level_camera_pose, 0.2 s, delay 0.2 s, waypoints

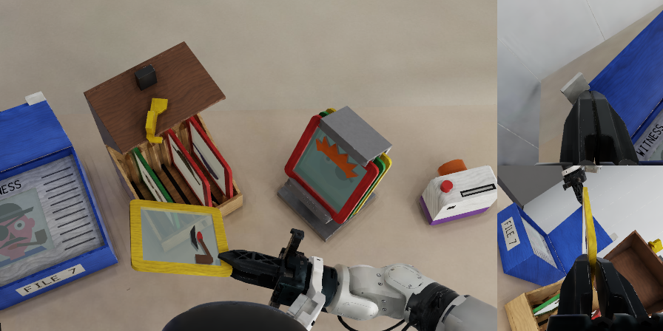R -22 701 229, -96 -20 19, 27 -85 45, 5. L -390 621 324, 13 14 98, 85 50 -18, 0. Camera 859, 1 89 45, 100 -1 0
R495675307404480519527415545005 L402655331513514598585550482000

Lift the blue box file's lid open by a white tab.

R495675307404480519527415545000 L407658319511514598586549484000
